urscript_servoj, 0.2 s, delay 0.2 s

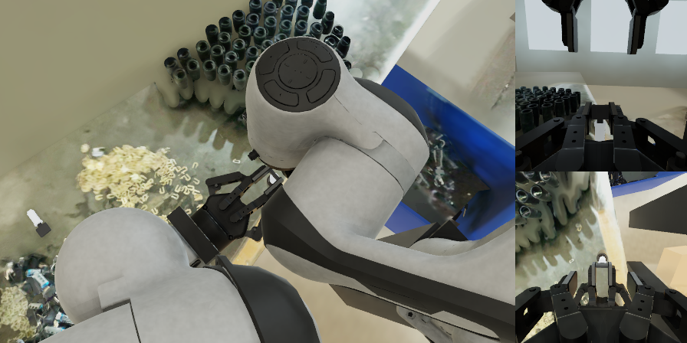R joints 10 -30 10 -165 7 135 59, 313 -124 184, 0 0 -100, -100 1 0, 58. L joints -42 33 24 -150 -112 77 129, 313 -103 101, 1 -100 1, -100 -1 3, 20. Camera 210 5 892, 15 -13 -98, -65 -76 0
servoj([0.1795, -0.5256, 0.1701, -2.8839, 0.1218, 2.3598, 1.0283]) # right
rq_move(81) # right
servoj([-0.7246, 0.5810, 0.4226, -2.6151, -1.9593, 1.3466, 2.2532]) # left
rq_move(195) # left

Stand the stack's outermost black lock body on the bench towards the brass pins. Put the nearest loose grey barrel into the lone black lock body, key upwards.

servoj([-0.7189, 0.5980, 0.4159, -2.6076, -1.9618, 1.3412, 2.2641]) # left
rq_move(255) # left
